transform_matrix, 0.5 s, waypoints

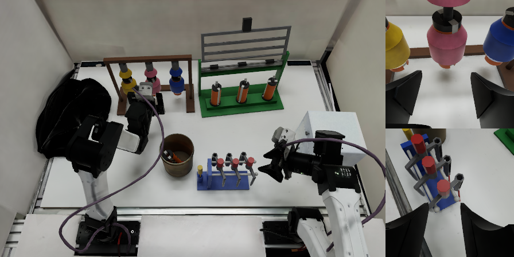R 172 -190 188, 43 80 -42, 89 -46 2, 45. L 487 193 105, 99 -7 -8, -7 -100 1, 73. Camera -178 14 954, 52 1 -85, 0 -100 -2
right matrix: 0.176 0.888 0.425 0.172 0.381 -0.459 0.802 -0.190 0.908 0.021 -0.419 0.188; gripper: 0.045
left matrix: 0.083 -0.066 0.994 0.487 0.004 -0.998 -0.066 0.193 0.997 0.010 -0.083 0.105; gripper: 0.073

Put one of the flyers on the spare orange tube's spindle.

right matrix: 0.227 0.872 0.433 0.184 0.361 -0.489 0.794 -0.168 0.904 -0.024 -0.426 0.179; gripper: 0.046
